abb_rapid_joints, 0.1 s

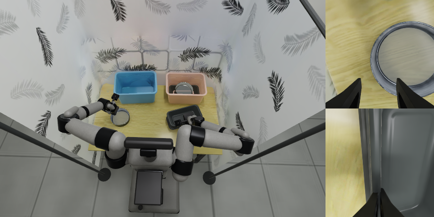R joints -34 86 -67 -135 -25 25 -39, 327 -234 113, 25 9 -96, 92 30 27, 2. L joints -69 63 -92 -96 88 34 19, 395 315 136, 32 9 -94, -29 -94 -19, 40. Camera -185 -43 1275, 47 -1 -88, 2 -100 2
T_ROB_R: MoveAbsJ [-33.5,86.4,-66.9,-135.5,-25.4,24.7,-39.1], vmax, fine, tool0;
T_ROB_R: g_MoveTo 2.2;
T_ROB_L: MoveAbsJ [-69.2,63.0,-92.0,-96.1,87.6,33.9,19.1], vmax, fine, tool0;
T_ROB_L: g_MoveTo 39.6;

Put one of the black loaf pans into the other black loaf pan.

T_ROB_R: MoveAbsJ [-32.4,85.4,-66.9,-134.7,-26.2,24.9,-38.7], vmax, fine, tool0;
T_ROB_R: g_MoveTo 0.0;
T_ROB_L: g_MoveTo 40.3;
